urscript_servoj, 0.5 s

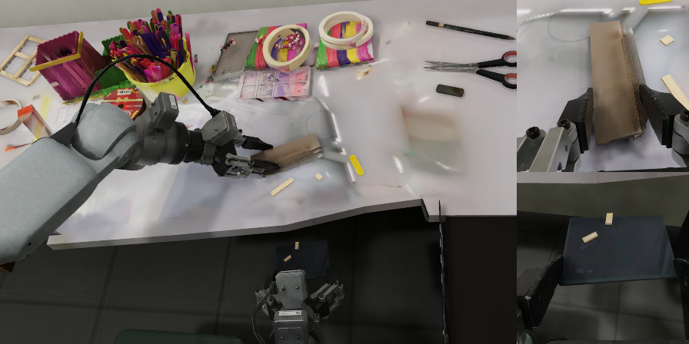R joints -48 61 -36 97 52 -8 52, 474 -27 -50, 79 10 -60, 13 -99 0, 91. L joints 5 -65 41 -47 -36 11 47, 658 35 16, 26 -68 -68, -93 -37 2, 38. Camera 146 -198 851, 48 25 -84, 12 -97 -22
servoj([-0.8413, 1.0728, -0.6274, 1.6882, 0.9149, -0.1410, 0.9079]) # right
rq_move(25) # right
servoj([0.0907, -1.1344, 0.7197, -0.8180, -0.6284, 0.1851, 0.8125]) # left
rq_move(158) # left

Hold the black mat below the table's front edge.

servoj([-0.7621, 1.1230, -0.5979, 1.5904, 0.9503, -0.1743, 0.8577]) # right
rq_move(52) # right
servoj([0.1334, -1.0757, 0.7166, -0.9706, -0.6381, 0.2450, 0.7466]) # left
rq_move(194) # left
